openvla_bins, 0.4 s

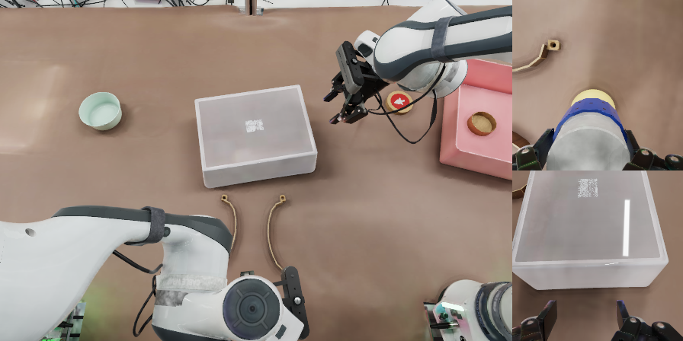R 200 -162 866, -49 40 77, -17 -92 37, 64. L -11 305 712, 0 38 93, 14 92 -37, 73. Camera 867, 0 -37 -93

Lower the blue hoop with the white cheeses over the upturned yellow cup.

128 128 128 128 128 128 195 128 128 128 128 128 128 218
